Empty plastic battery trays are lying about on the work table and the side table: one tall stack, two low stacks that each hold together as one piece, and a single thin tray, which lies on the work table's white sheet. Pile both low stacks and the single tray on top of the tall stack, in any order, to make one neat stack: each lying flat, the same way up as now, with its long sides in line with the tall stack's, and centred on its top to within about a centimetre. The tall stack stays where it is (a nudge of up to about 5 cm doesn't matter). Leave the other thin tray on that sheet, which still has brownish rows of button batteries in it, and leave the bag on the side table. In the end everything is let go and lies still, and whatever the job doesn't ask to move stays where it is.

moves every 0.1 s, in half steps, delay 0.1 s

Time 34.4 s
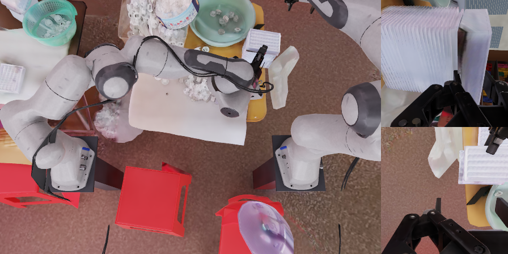C574 R601729419500600500401500516074e613646301 L579773408546523586511403520034e444703350

L502504500502500500526
L500502500500500500526
L500502500500500500526
L500504500500500500519
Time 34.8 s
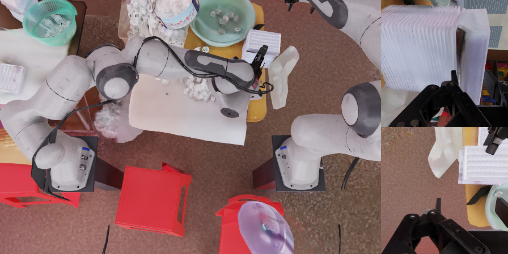C574 R601729419500600500401500516074e613646301 L579773408546522586511403519045e444704350

L500504500500500500510
L500504500
L498506500
L498506500
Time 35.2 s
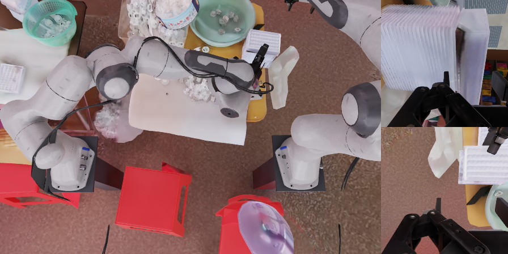C574 R601729419500600500401500516074e613646301 L579773408546522586511403519060e444704350

L498504500
L500504500
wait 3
L498502486
L496502473
L489498448
L480496427
L450488423498492502500
L423476425494484501500
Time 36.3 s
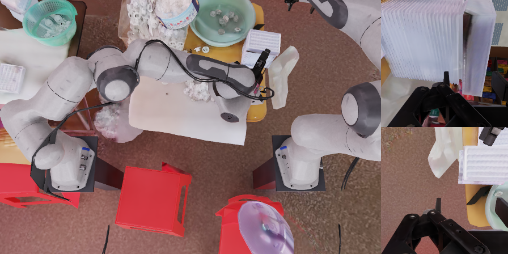C574 R601729419500600500401500516074e613646301 L581775402548523585511403520060e445703348

L396464451490476503507
L376456475487474504507
L366454494487472504506
L356458505485472504504
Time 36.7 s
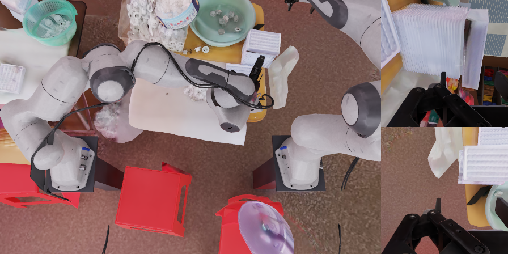C574 R601729419500600500401500516074e613646301 L573772395541527587508404526067e443696346

L354462506485470506505
L352464504485470506500
L379468498489478505500
L380468494491478505505
